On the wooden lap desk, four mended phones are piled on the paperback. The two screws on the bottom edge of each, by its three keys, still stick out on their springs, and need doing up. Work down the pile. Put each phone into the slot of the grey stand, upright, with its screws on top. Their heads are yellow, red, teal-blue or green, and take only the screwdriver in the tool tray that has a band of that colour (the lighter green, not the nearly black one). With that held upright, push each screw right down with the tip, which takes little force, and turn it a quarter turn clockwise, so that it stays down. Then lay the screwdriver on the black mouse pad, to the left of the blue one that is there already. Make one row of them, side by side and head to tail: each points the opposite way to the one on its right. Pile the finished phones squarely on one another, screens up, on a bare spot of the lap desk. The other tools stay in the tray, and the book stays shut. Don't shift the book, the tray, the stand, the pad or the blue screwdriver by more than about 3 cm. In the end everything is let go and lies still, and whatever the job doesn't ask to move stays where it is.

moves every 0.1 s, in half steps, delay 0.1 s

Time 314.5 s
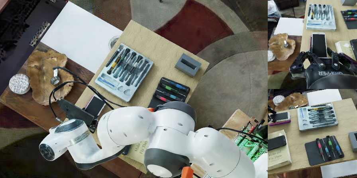C577 R453845305532579552586499449067e526717266

R486520500507502497490
R486520500507502497490
R486520500507502497490
R484518499507502497490
R484514499507502497490
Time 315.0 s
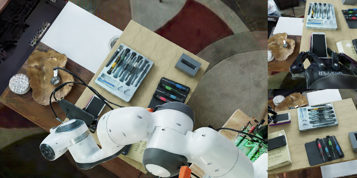C577 R453847305532579553586499449067e525719266

R485510498506502499490
R488510497506502499490
R488510497506502499490
R488510497506502499490
R488510497506502499490
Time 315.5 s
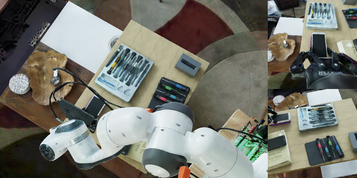C577 R453847305532578553586499449067e525720266

R489508498
R491506499
R496504500
R499504502
R502504501
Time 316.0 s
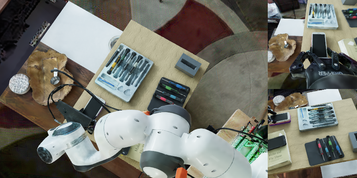C577 R451848305533577555586500449067e523722265

R503504499
R503504499
R503504499
R503504499
R503504499
R503504499
R503504499
R503504499498500499522
R503504499498500499522
R503504499498500499522
R500500500498500499513
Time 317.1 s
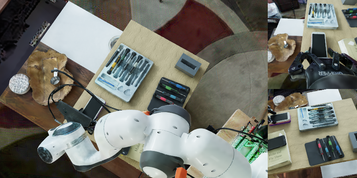C577 R451849305533577555586500449080e523723265

R494490501
R492486502
R494486501
R498490499
R500492496
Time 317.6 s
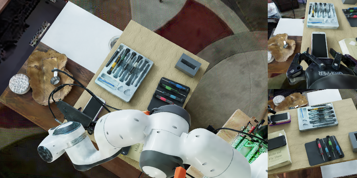C577 R451849306533577555586500448088e523723265

R502492497
R502494497
R504494498
R503478495
R503464492
